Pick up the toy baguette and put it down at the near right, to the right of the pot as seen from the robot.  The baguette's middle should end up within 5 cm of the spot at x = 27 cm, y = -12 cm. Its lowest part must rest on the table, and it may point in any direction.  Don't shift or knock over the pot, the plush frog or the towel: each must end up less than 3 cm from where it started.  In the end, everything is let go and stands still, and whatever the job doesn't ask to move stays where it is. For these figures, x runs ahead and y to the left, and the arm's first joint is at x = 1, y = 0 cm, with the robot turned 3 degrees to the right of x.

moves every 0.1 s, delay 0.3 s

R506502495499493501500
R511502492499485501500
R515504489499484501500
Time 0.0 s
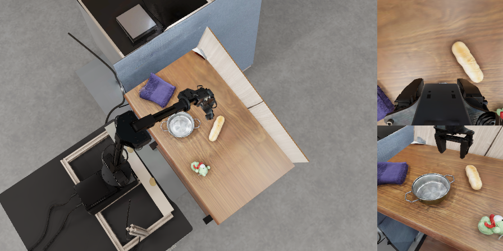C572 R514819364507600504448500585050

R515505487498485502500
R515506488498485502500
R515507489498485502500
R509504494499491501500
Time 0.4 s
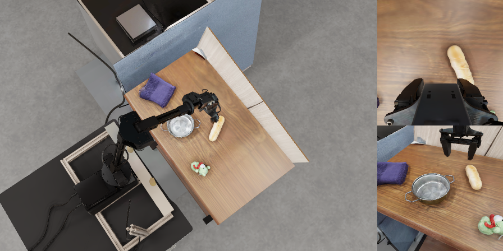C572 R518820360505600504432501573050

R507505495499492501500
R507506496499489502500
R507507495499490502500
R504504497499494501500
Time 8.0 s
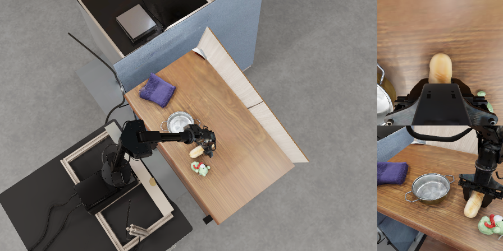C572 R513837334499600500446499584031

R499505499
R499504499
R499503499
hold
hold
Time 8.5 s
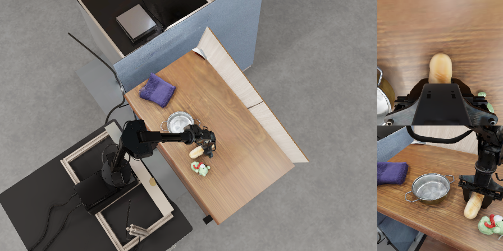C572 R513838334499600500446499584031

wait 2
R499500500500500500520
R500499500500500500520
R499489500500500500518
R501477500
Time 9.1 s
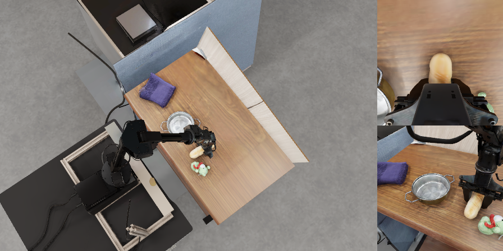C572 R513838334499600501447499585031

R502461501
R503448501
R505446502501499496500
R504451502501499496500
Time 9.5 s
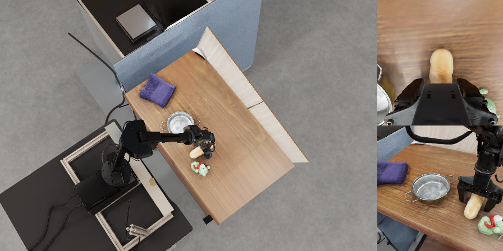C572 R511836333495600500447498585049

R503469501
R502484501
R501492500
R501492500
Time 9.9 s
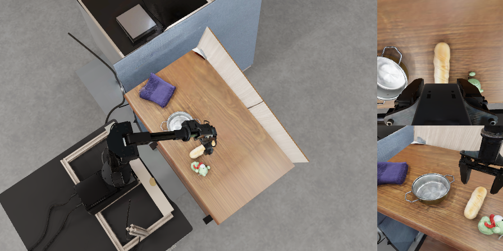C572 R512821334496600500447498585049

R501492500
R500492500
R501494500
R501496500
hold
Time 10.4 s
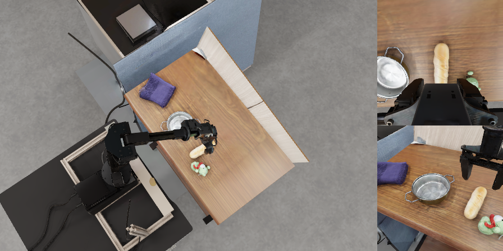C572 R512819334497600500447498585049

hold
hold
hold
hold
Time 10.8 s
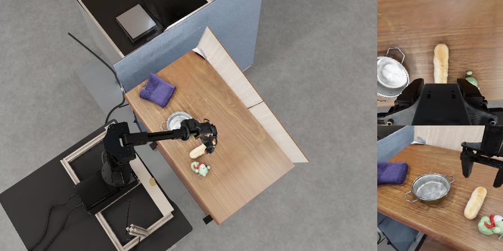C572 R513818334497600501447498585049

hold
hold
hold
hold
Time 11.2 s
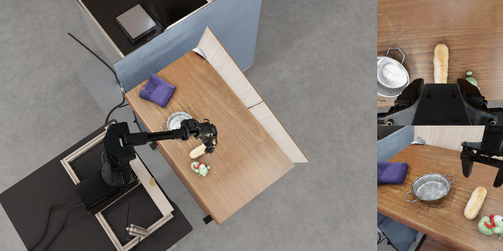C572 R513818334498600501447498585049

hold
hold
hold
hold
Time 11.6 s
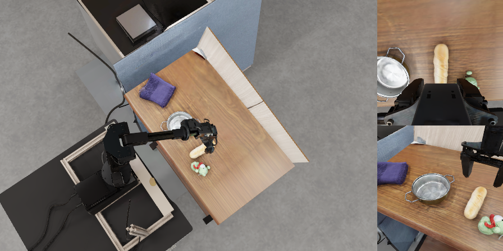C572 R513818334498600501447498585049

hold
hold
hold
hold
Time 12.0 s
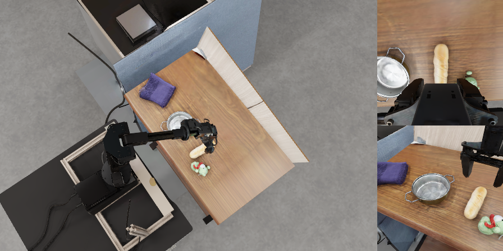C572 R513818334498600501447498585049

done
